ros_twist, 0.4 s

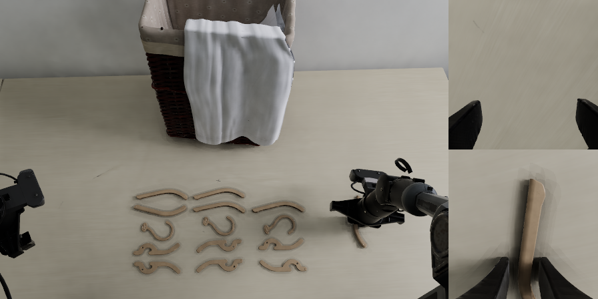R 256 -335 13, 2 0 -100, -20 -98 0, 24. L 205 427 124, 2 2 -100, -84 -54 -2, 80. Camera -2 3 855, 48 -1 -88, 0 -100 1

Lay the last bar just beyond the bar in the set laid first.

right_twist: {linear: {x: -0.001, y: 0.000, z: 0.003}, angular: {x: 0.00, y: 0.00, z: 0.00}}
right_gripper: {position: 0.010}
left_twist: {linear: {x: 0.000, y: 0.000, z: 0.000}, angular: {x: 0.00, y: 0.00, z: 0.00}}
left_gripper: {position: 0.080}
